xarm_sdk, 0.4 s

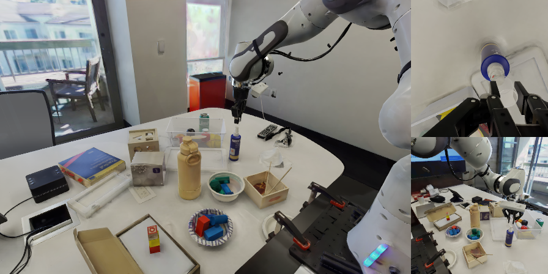R 652 -229 226, 1 -2 -100, -34 94 -2, 25. Camera 30 523 648, 66 -58 -47, -65 -76 2
arm.set_servo_cartesian([652.4, -229.1, 225.5, -178.8, 0.3, -160.1])
arm.set_gripper_position(241)

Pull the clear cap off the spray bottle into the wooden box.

arm.set_servo_cartesian([646.2, -225.1, 227.1, -180.4, 0.0, -160.1])
arm.set_gripper_position(3)
